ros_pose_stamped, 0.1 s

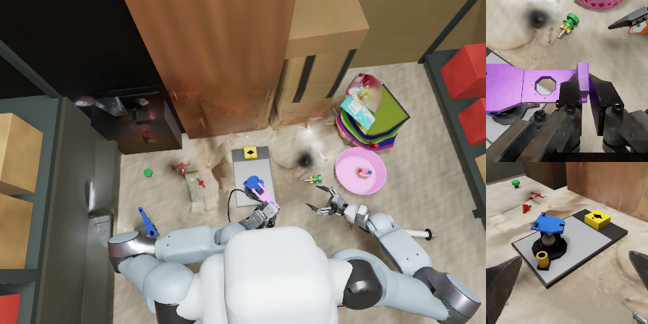R 316 -272 233, 58 73 -36, 79 -62 0, 90. L 256 -103 326, 40 -59 -70, -82 -58 2, 9. Camera 51 38 1493, 34 -2 -94, -11 -99 -1
right_pose: {position: {x: 0.3163, y: -0.2716, z: 0.2330}, orientation: {x: -0.740, y: -0.361, z: -0.510, w: 0.248}}
right_gripper: {position: 0.0903}
left_pose: {position: {x: 0.2558, y: -0.1029, z: 0.3257}, orientation: {x: 0.821, y: -0.421, z: 0.338, w: 0.187}}
left_gripper: {position: 0.0090}

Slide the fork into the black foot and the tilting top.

right_pose: {position: {x: 0.3164, y: -0.2716, z: 0.2330}, orientation: {x: -0.741, y: -0.361, z: -0.510, w: 0.248}}
right_gripper: {position: 0.0899}
left_pose: {position: {x: 0.2564, y: -0.1168, z: 0.2998}, orientation: {x: 0.829, y: -0.408, z: 0.334, w: 0.184}}
left_gripper: {position: 0.0000}
